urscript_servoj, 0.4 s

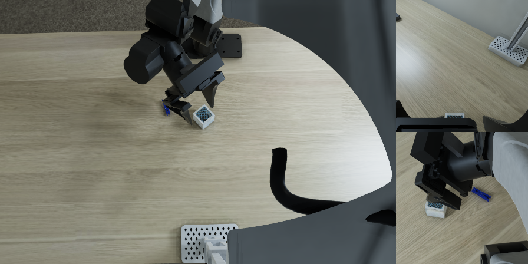R joints -34 58 32 -42 -50 -65, 215 -21 82, 63 49 -60, 64 -76 6, 63. Camera 469 -27 769, -29 0 -96, 3 100 -1
servoj([-0.5944, 1.0054, 0.5543, -0.7273, -0.8647, -1.1411])
rq_move(38)

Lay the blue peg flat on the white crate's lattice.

servoj([-0.4679, 1.0787, 0.7090, -0.8946, -0.4455, -0.9090])
rq_move(149)
